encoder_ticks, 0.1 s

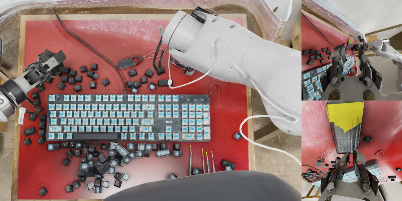R joints 13 -91 -61 -57 116 44 7, 506 -116 31, 11 -8 -99, -61 -79 0, 9. L joints 54 -33 -36 -85 -35 -23 -20, 503 201 178, 62 -76 -20, -17 -38 91, 35. Camera 190 18 1005, 22 -2 -97, -11 -99 0
2191,1015,1351,1397,3365,2548,2122,9,2668,1674,1637,1081,1655,1790,1823,35

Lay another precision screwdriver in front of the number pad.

2184,1008,1351,1409,3371,2556,2118,9,2668,1674,1637,1081,1655,1790,1823,36
